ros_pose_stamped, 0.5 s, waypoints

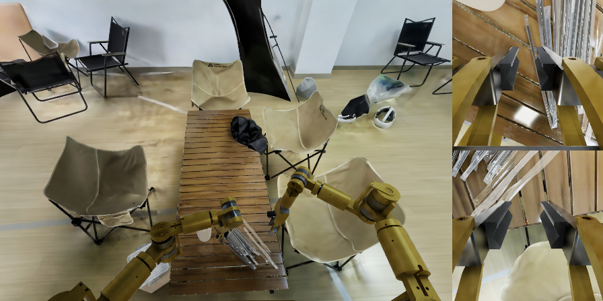R 470 -184 135, 2 10 -99, 99 -15 0, 35. L 442 59 85, 6 4 -100, 55 -84 0, 20. Camera -76 70 1252, 70 -2 -71, -1 -100 2
right_pose: {position: {x: 0.4705, y: -0.1836, z: 0.1350}, orientation: {x: -0.756, y: -0.653, z: -0.039, w: 0.033}}
right_gripper: {position: 0.0349}
left_pose: {position: {x: 0.4417, y: 0.0590, z: 0.0845}, orientation: {x: -0.957, y: -0.287, z: -0.034, w: 0.010}}
left_gripper: {position: 0.0200}

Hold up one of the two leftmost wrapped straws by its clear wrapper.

right_pose: {position: {x: 0.4705, y: -0.1834, z: 0.1351}, orientation: {x: -0.756, y: -0.653, z: -0.040, w: 0.034}}
right_gripper: {position: 0.0360}
left_pose: {position: {x: 0.4615, y: 0.0683, z: 0.0373}, orientation: {x: -0.921, y: -0.388, z: -0.041, w: 0.001}}
left_gripper: {position: 0.0202}
